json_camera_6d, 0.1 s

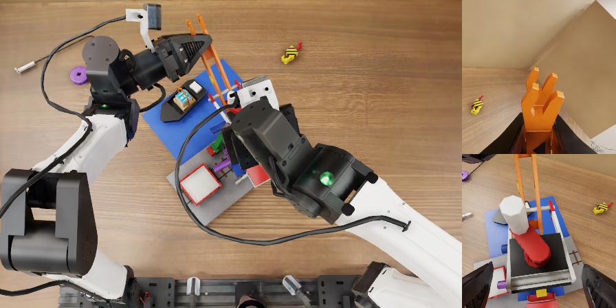R 33 -57 672, -26 -44 86, 93 -36 10, 73. L -52 -209 707, 86 -49 14, 34 37 -86, 17. Camera 890, -1 -31 -95
{"right": {"position": [0.033, -0.057, 0.672], "rotation": [-0.263, -0.825, -0.500, 0.929, -0.356, 0.099], "gripper": 0.073}, "left": {"position": [-0.052, -0.209, 0.707], "rotation": [-0.369, -0.794, -0.483, 0.344, 0.366, -0.864], "gripper": 0.017}}

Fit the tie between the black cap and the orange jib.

{"right": {"position": [0.033, -0.057, 0.672], "rotation": [-0.264, -0.826, -0.499, 0.929, -0.357, 0.100], "gripper": 0.072}, "left": {"position": [-0.055, -0.207, 0.706], "rotation": [-0.385, -0.785, -0.485, 0.362, 0.355, -0.862], "gripper": 0.011}}
